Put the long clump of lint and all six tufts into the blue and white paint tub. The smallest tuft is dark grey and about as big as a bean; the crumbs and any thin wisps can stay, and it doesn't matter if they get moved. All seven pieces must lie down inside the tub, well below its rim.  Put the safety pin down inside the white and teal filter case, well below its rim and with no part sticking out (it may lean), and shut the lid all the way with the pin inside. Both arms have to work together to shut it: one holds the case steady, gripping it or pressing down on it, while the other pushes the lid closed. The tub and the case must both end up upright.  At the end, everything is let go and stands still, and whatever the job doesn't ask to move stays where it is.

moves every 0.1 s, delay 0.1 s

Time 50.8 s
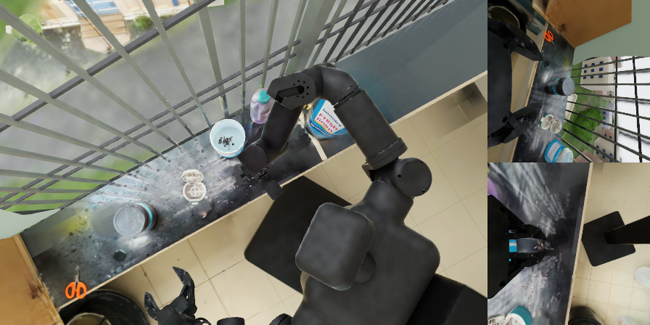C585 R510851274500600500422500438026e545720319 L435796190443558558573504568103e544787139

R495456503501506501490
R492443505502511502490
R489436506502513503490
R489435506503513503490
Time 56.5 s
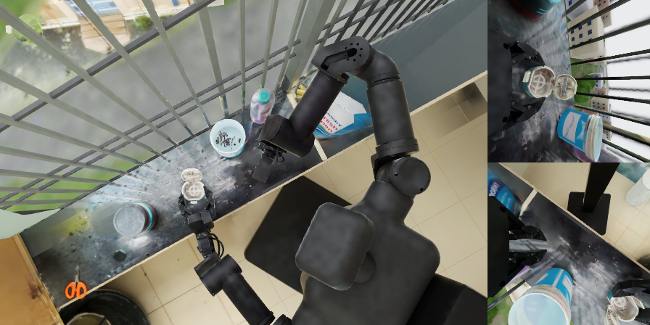C585 R524838291498600502409498540022e573726332 L454849258474550583595501530076e526790144

R508524495498504498500 L501500510e491500502
R501510497 L501501506e492499499
R501503498
hold
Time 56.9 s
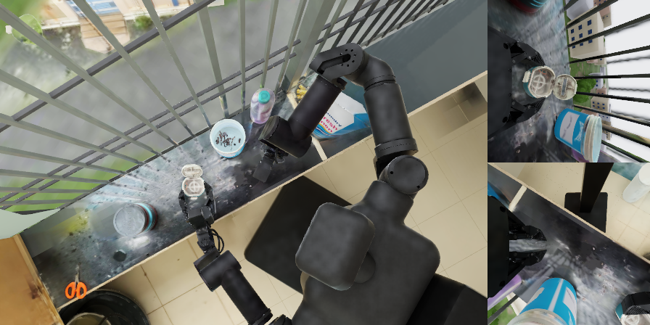C585 R527847290500600500411500545022e573733331 L454849262474550583595500530076e524790146

hold
hold
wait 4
R500503501
R500506501
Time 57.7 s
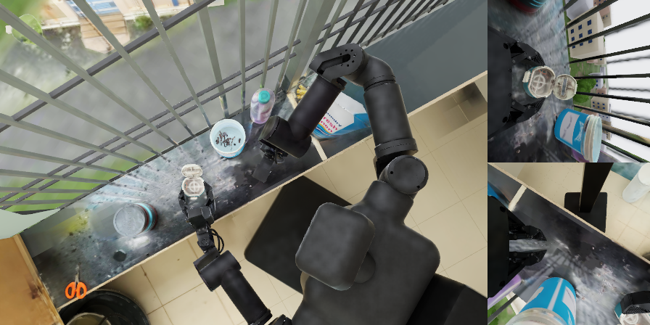C585 R526847290500600500411500545022e573733331 L454849262474550583595500530076e524790146

R500507500
R501508500
R500508501
R500507501
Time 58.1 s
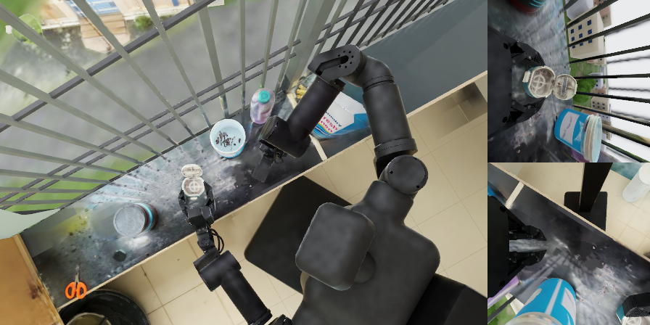C585 R526849290500600500411500545022e573734331 L454849262474550583595500530076e524790146

R500505500
R501504500
R501504500
R501503500
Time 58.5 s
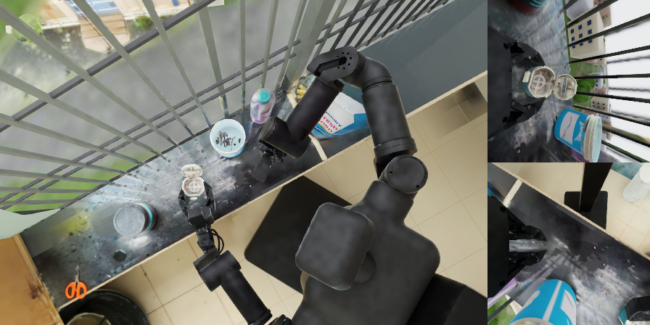C585 R526851290500600500411500545022e572735330 L454849262474550583595500530076e524790146

R500503500
R500504500
R500504500
R500500500
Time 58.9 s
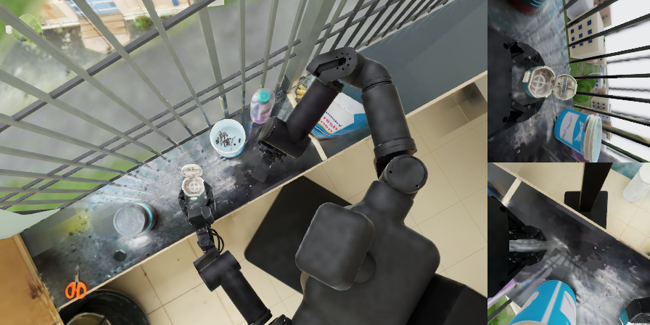C585 R526852290500600500411500545023e572735330 L454849262474550583595500530076e524790146

hold
R500500500
R500499500
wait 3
R500500501500500500478
R500500501500500500478
R500500501500500500486
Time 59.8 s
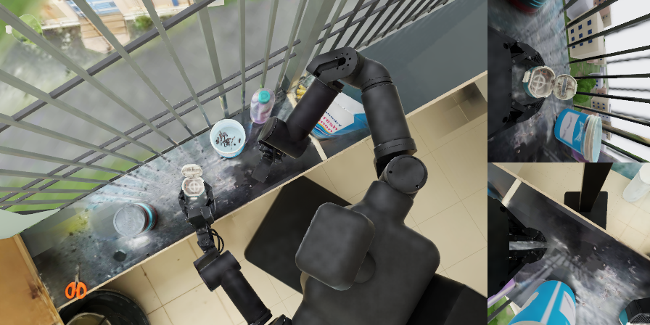C585 R526852290500600499411500545011e572735330 L454849262474550583595500530076e524790146

R500500501500500500495
R500500501500500500495
R500500501500500500495
R501487500
R501475500
R498480500
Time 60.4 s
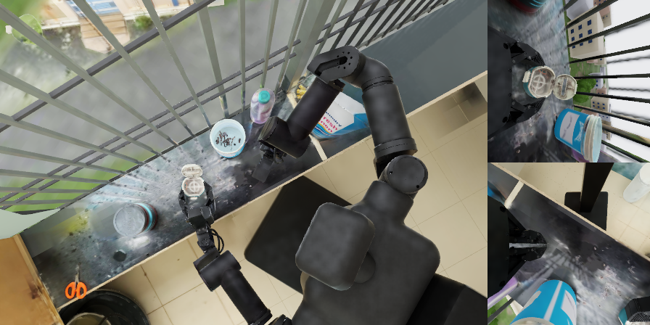C585 R527849290501600500411501545007e572734331 L454849262474550583595500530076e524790146

R497492500
hold
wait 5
R489496493498499501495
R478492486497498503495
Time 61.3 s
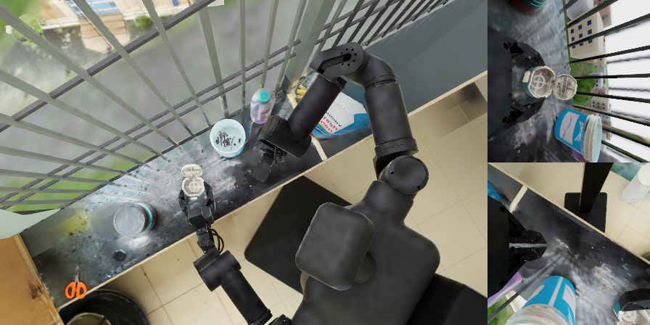C585 R526845290500600499411500545007e572732331 L454849262474550583595500530076e524790146

R459485476495496505495
R449482468493494506495
R442480468492493508495
R442481470492493508495 Le494498496
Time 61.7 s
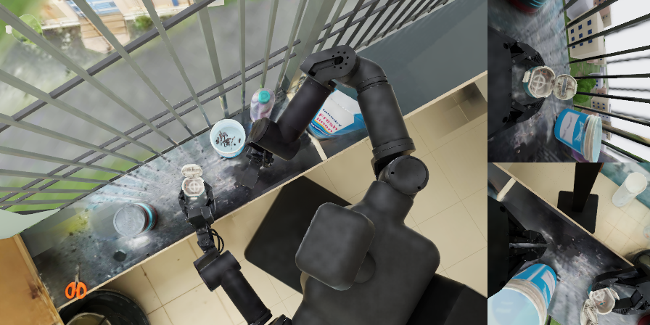C585 R510839279494599490408498539007e565731329 L454849262474550583595500530076e524790145

R440482474493494507495 Le493498495
R439482475493494507495
R437485478493494507495
R436488481493494507495
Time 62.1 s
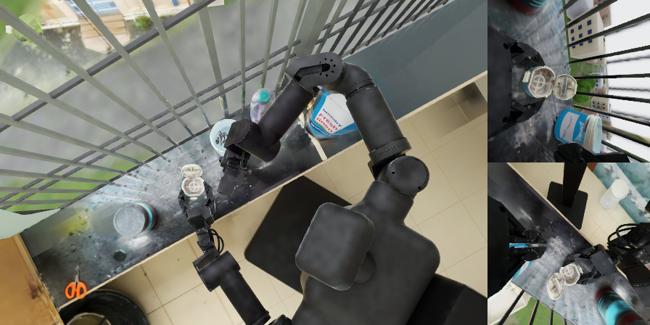C585 R486832269486597478405493531007e555730324 L454849262474550583595501530076e523789145

R436495481493495507495
R437503480493495507495
R452518484495496504495
R465530488497498502495
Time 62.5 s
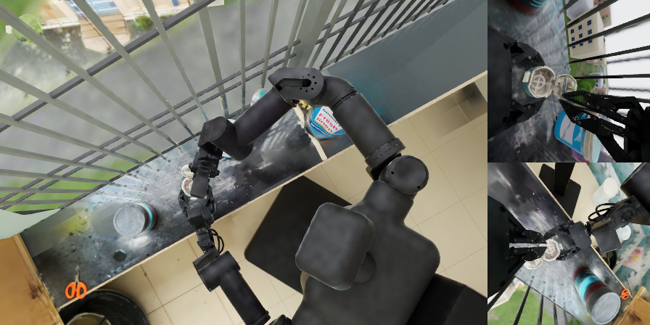C585 R461831261479592467404487525007e544734315 L454849262474550583595500530076e522789144

R482528493
R493520495
R498510498
R500504498
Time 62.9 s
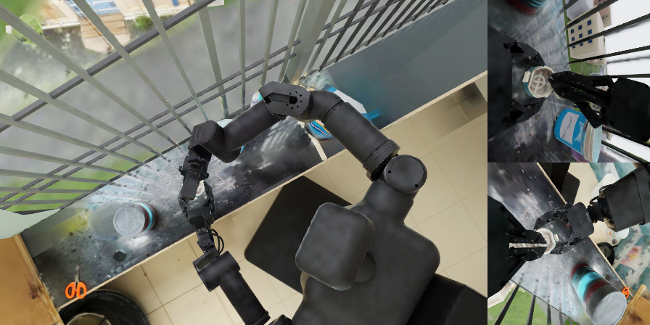C585 R453839259478591465404486524007e539740308 L454849262474550583595500530076e522789144

R501501498
R501501498
R500501498
hold
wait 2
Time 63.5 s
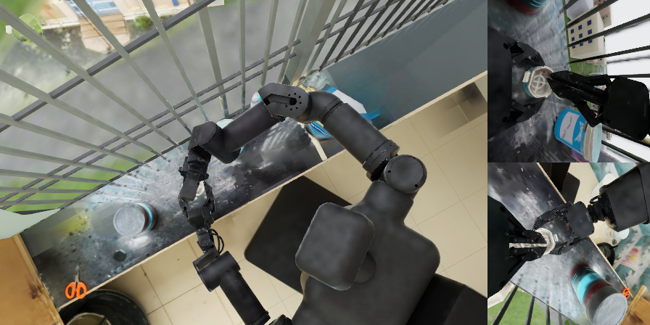C585 R453840259478591465404486524007e539741307 L454849262474550583595500530076e522789144

hold
R500506499
R500513498
R501516498
R501515499
R500511502
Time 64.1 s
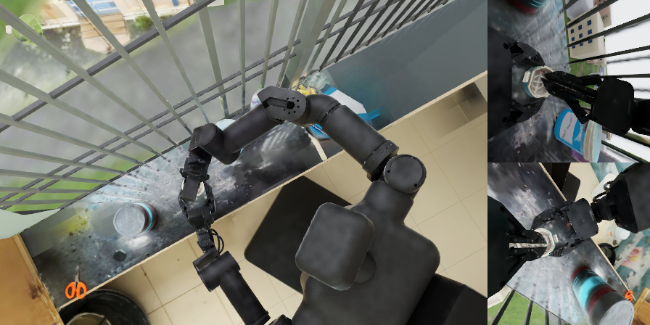C585 R453845258478591465404486524007e538743305 L454849262474550583595500530076e522789144

R500507504
R500503504501500500514
R500501502501500500507
R500500501500500500505
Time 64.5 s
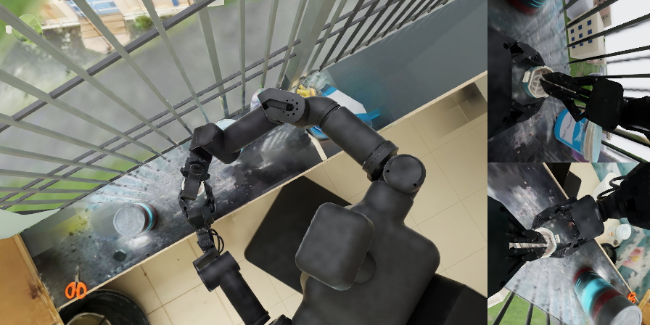C585 R453847259479591466404486523010e538745304 L454849262474550583595500530076e522789144

hold
hold
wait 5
R500486501
R500473501
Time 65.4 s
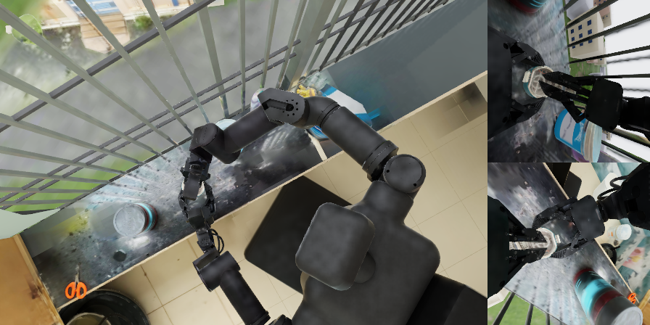C585 R454847259479591465404487523013e539744305 L454849262474550583595500530076e522789144

R499460509501505500487
R500456516502509500487
R499459526503512501492
R500465533503514501500
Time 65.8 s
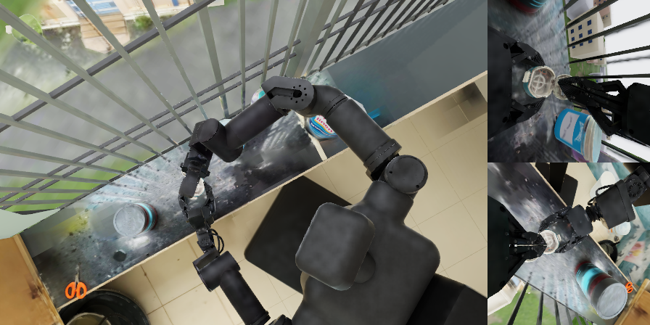C585 R455833263477592469406487532000e541736312 L454849262474550583595500530076e522789144

R500479541503514500500
R498490545502514500500
R498510535503515500500
R499525524503516499500
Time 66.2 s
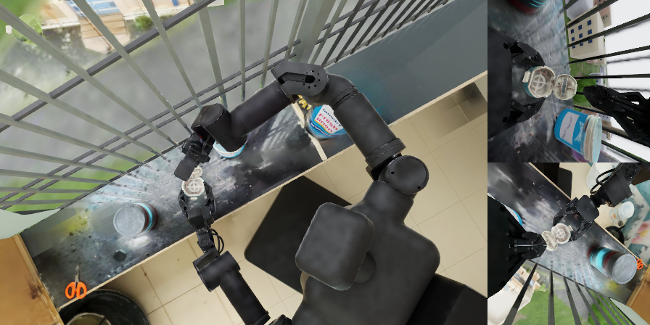C585 R454826280471593478415486550000e546732317 L454849262474550583595500530076e522789144

R503527506501510498500
R501520498500506499500
R500509497
R500503497
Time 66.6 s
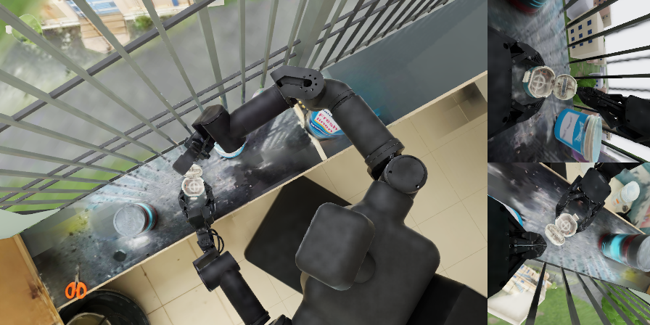C585 R454834284470594484422486561000e545737315 L454849262474550583595500530076e522789144

hold
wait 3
R501499491
R501497482501499501500
R501494475
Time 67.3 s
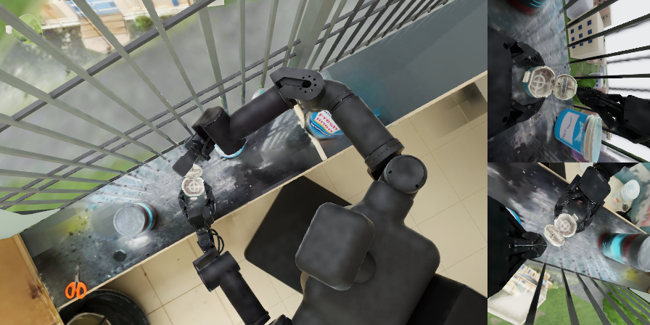C585 R454834282470594485423485562000e545737315 L454849262474550583595500530076e522789144

R501492474
R501495469
R501498465
R502503464
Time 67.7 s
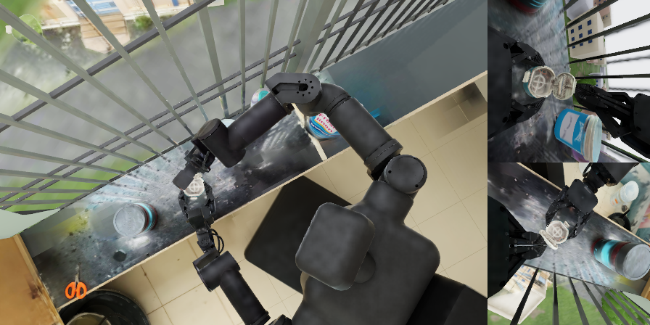C585 R455832272469594486423484562000e542738312 L454849262474550583595500530076e522789144

R502507465
R502514469
R502519472
R502520483
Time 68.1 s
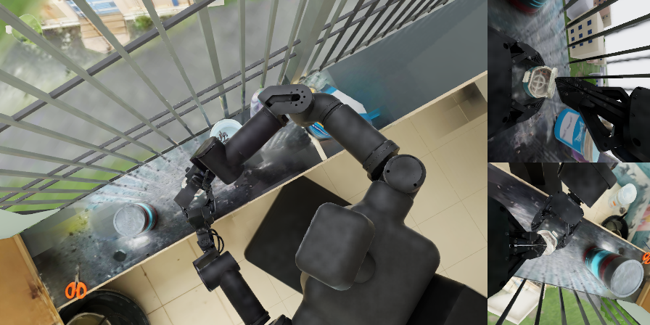C585 R455836258469594485422484561000e539743306 L454849262474550583595500530076e522789144

R502517491
R501510497
R501504499
hold
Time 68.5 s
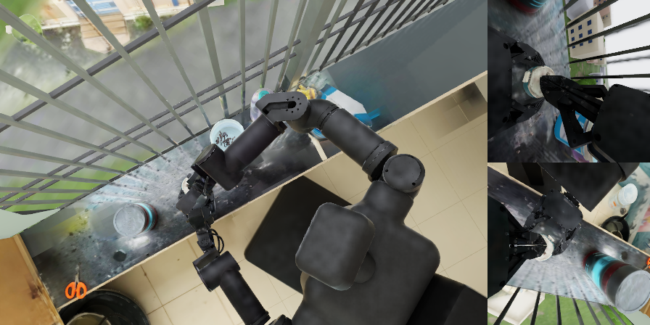C585 R456841255470594485422485561000e538746303 L454849262474550583595500530076e522789144

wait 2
R499502500
R499503500
R500503499
R501503499
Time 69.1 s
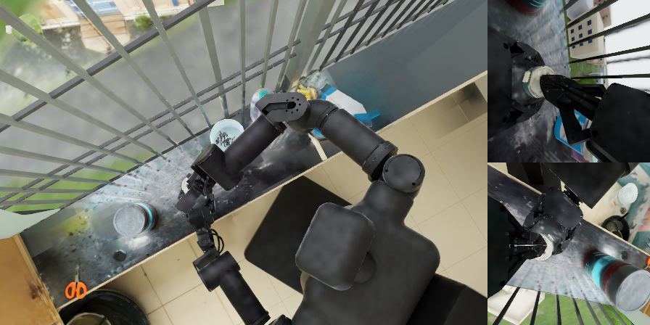C585 R455842255469594485422484561000e538746303 L454849262474550583595500530076e522789144

R501503499
R501503500
R500503500
R501503500
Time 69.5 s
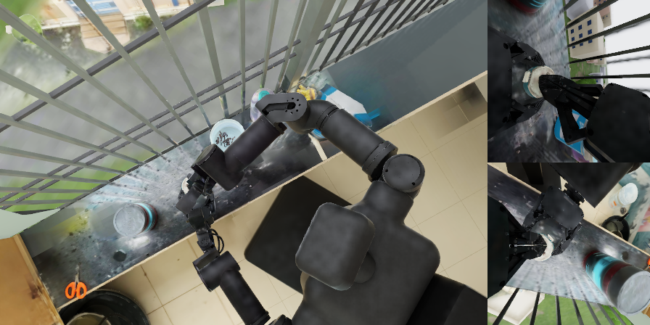C585 R455842255469594485422484561000e538747303 L454849262474550583595500530076e522789144

R500500500
hold
hold
hold
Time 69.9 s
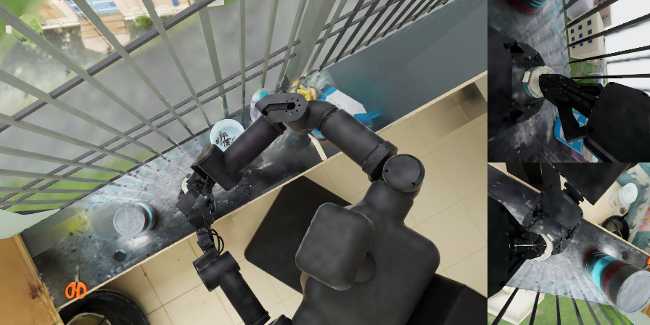C585 R455842255469594485422484561000e538746303 L454849262474550583595500530076e522789144

hold
R502487502 L500500500500500500517
R504474504 L500500500500500500517
R511460516500500502540 L499498500500500500513
R520454528500500502540 L499497501500500500505
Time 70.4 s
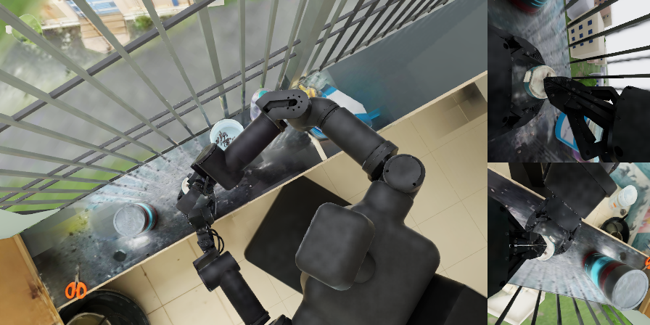C585 R457836256470594484422485561003e539744306 L454850261474550582595500530088e522789144

R522458532500501501540 L500486497
R520463529500501501524 L502476492
R514475519500500501512 L503460484
R507484513500500501505 L506451479
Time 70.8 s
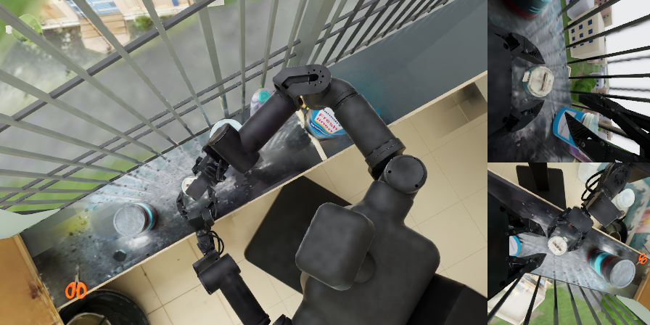C585 R466822266470594485422485561046e547736317 L455843259474551582595500530091e523788141

R503493505 L505452481
R500497503 L505459484
R499498501 L503473489
R499498501 L501483493
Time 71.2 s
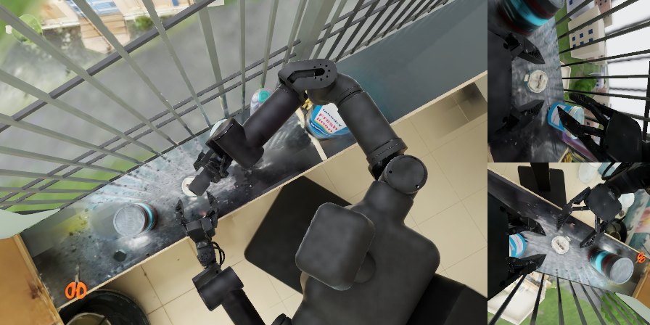C585 R468819268469594485422485561049e550734320 L457826253474550582595500530091e525785132

R499498501 L500493496
L499497498
hold
hold
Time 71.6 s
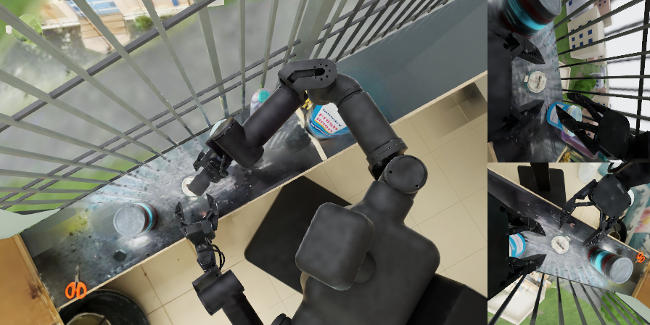C585 R468819269469594485422485561049e550734320 L457824251474550582595500530091e525784130

hold
hold
hold
hold
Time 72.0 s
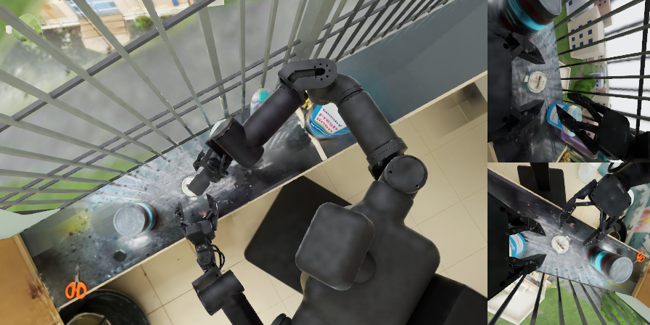C585 R468819269469594485422484561049e550734320 L457823251474550582595500530091e525784130

hold
hold
hold
hold
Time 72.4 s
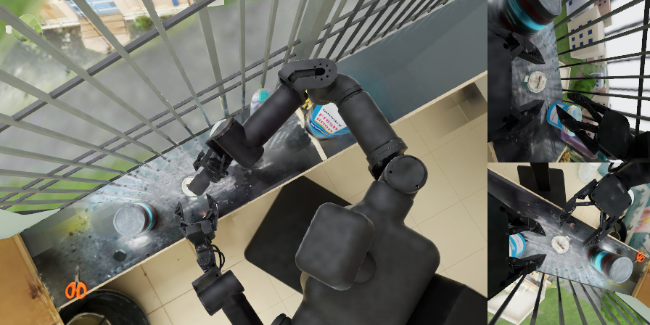C585 R468819269469594485422484561049e550734320 L457823251474550582595500530091e525784130

hold
hold
hold
hold
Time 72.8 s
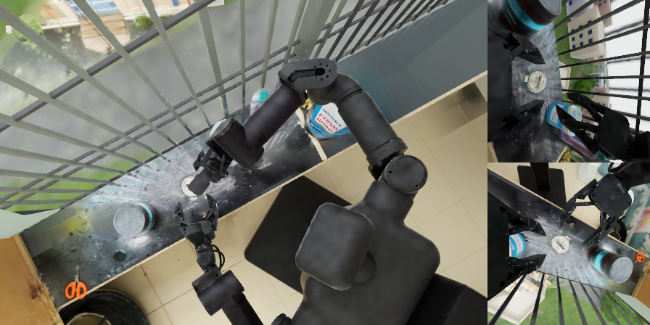C585 R468819269469594485422484561049e550734320 L457823251474550582595500530091e525784130

done
